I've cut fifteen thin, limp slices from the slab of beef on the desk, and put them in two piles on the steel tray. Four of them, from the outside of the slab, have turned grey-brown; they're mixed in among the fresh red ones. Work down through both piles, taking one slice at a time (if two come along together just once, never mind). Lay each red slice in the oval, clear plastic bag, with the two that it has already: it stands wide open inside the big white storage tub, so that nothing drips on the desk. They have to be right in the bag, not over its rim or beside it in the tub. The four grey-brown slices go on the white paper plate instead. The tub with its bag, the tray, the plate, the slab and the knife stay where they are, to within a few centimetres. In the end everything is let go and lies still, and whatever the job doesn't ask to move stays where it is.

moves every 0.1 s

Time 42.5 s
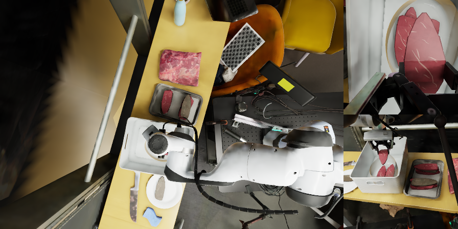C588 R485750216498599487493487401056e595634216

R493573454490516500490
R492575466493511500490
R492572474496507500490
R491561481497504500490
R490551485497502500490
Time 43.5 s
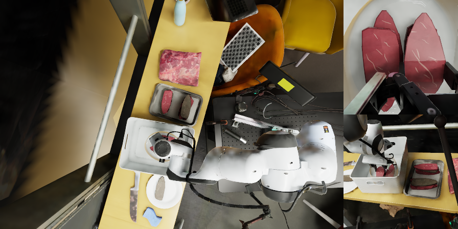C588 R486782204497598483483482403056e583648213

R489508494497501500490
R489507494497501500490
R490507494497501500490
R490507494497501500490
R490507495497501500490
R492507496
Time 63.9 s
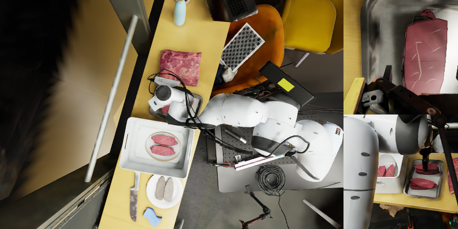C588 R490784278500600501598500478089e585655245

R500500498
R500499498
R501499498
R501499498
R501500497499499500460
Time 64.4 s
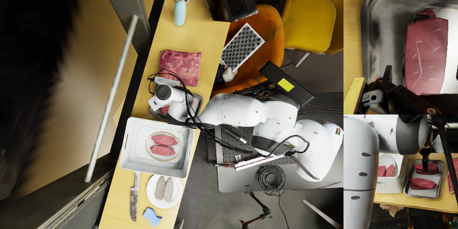C588 R490784278500600500598500478088e585655245

R501500497500499500460
R501500498500499500460
R501500499500500500461
R502500500500500500471
R501500500500500500479
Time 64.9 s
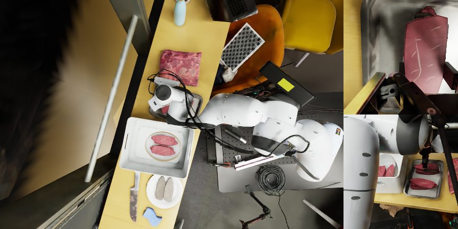C588 R489784278500600500598500479056e586655245

R501500500500500500479
R501500500500500500480
R501493500
R501486500
R501469499500507500490
R501451499500515500490
R502427496501527499490
R503410493501536499490
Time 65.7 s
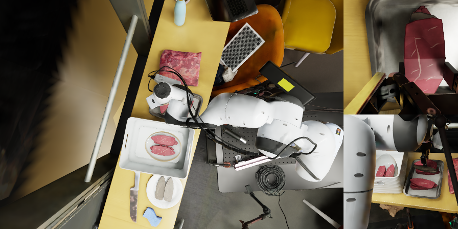C588 R488773278499600498593500465056e588650244

R504402483502544499490
R505401475502548499490
R506420462502549499490
R507440454502549498490
R509466457502543498490
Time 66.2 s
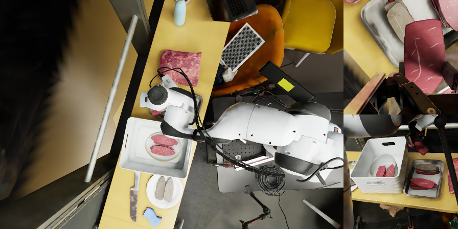C588 R486744269499600498565500424056e595637235

R510485464502537498490
R511495480502525499490
R511498493502515499490
R510497502502509500490
R509495504502506501490
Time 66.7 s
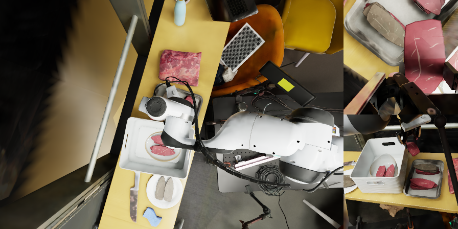C588 R486742259501600499541499409056e596635230

R507494503502505501490
R507494501502504501490
R505494499502503501490
R503496499
R502498499
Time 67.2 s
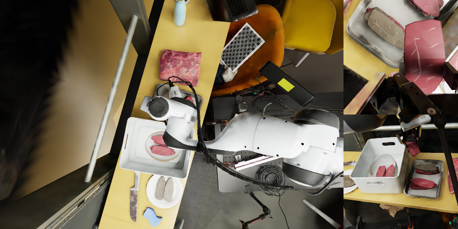C588 R488740260500600500538500407056e598633229

hold
R500502501
R499502502
R498501501
R498501501
R498501501
R498501501
R498501501
R498501501
R497501493500503500490
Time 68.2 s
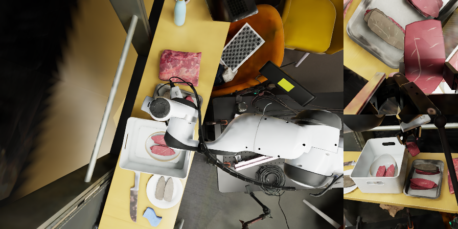C588 R489740260500600501537501407056e598633229

R497501485500506500490
R496501468500512500490
R496502453500516500490
R496504436502520500490
R498505426504522501490
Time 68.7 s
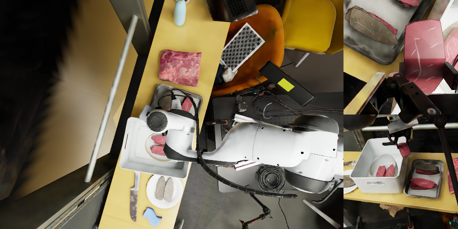C588 R486741248500600500524500403056e597633225

R499510422509524501490
R501514424513524501490
R503528433515524500490
R502541442515523500490
R500560465512519500490
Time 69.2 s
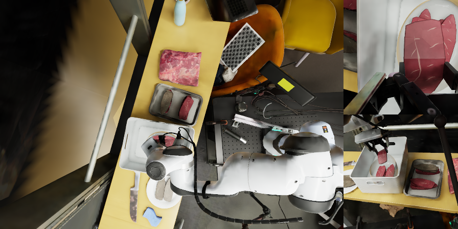C588 R486749215502599514493514401056e595635212

R497575484510516500490
R496577504507510500490
R495572515505506500490
R494559519503503500490
R493547518502502500490
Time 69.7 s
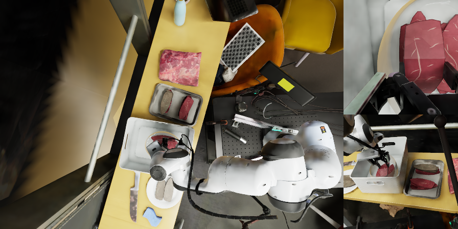C588 R488775214504598520483520404056e586645207

R493533514
R493524511
R493516508
R494511506
R494507505
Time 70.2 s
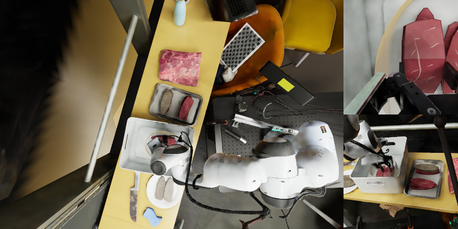C588 R487782217504598520482520404056e583649207

R494505504
R495504504
R495504504
R495504504
R496504504
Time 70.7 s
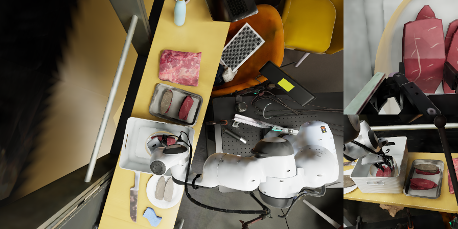C588 R486782217503598520482521404056e582650207

R497503503
R499502501
hold
R501499499
R502498498
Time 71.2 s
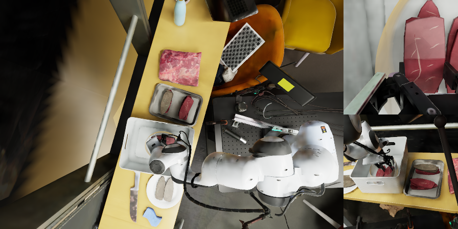C588 R485784218503598521482521404056e581651208

R502498498
R503498499
R503498499
R502499500
R502498500
R502498500
R501498500
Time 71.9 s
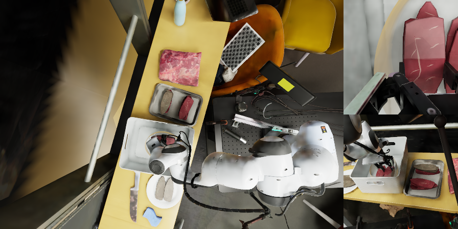C588 R486783218504598521482521404056e581651208

R501498500500500500514
R501498500500500500512
R501492499500500500513
R501487498500500500505
R501470496
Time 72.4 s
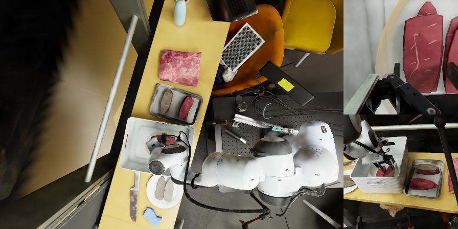C588 R485782217504598521482521404069e582650208

R501457494
R505435498500496500500
R508420501499492500500
R519416516497485500520
R530419530495479500520
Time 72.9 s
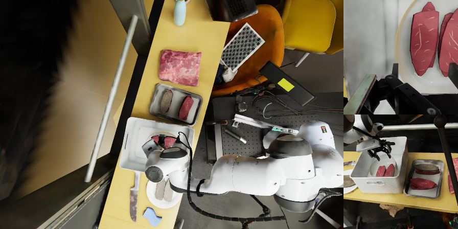C588 R484757219502598521488521403077e591639210

R544437550493474499517
R554454562492470498507
R562474568490467498500
R563487567488464498500
R560501566487463499500
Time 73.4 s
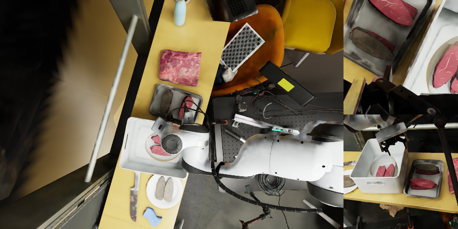C588 R501740245501599513525512404089e608624221

R557510565488462499500
R549530558489462500500
R541546552491462500500
R528567536493463501500
R517583524495465502500
